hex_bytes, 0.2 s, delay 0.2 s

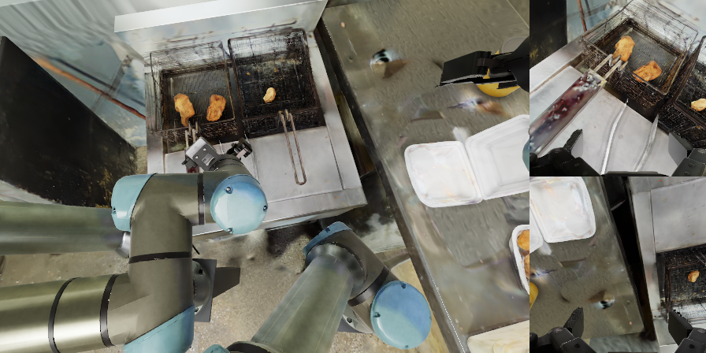R 323 340 280, 4 87 50, -100 1 6, 87. L -124 568 244, -26 79 56, 71 -24 66, 88. Camera 759, -3 94 33, 100 3 0

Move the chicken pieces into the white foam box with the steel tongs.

80080080080080080001166686B93F7D081C96B000
